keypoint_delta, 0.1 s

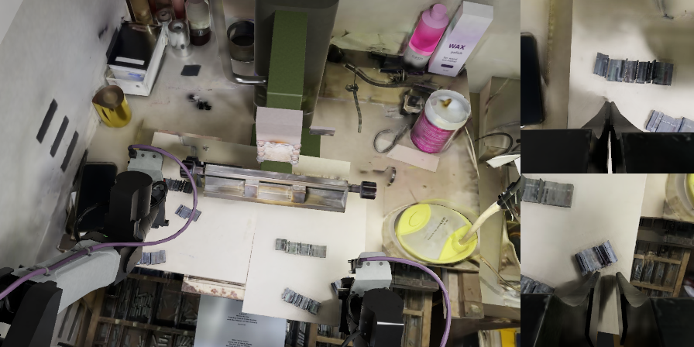R 186 880 169, 0 63 78, 100 -2 2, 16. L -195 881 361, 7 62 79, 100 1 -9, 0. Camera 901, 2 90 43, 100 -2 0

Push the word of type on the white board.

R497500505502504497493506497 L505478498499485511499485511
